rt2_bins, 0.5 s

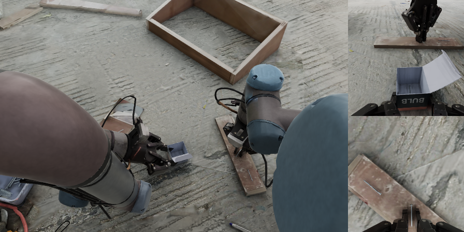R 489 -195 26, 0 0 -100, 68 74 0, 13. L 489 17 19, 14 -78 -61, -99 -17 0, 47. Camera 59 38 759, 62 -4 -78, -7 -100 0

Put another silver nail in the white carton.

0 128 128 128 128 128 128 255 128 128 128 128 128 128 118
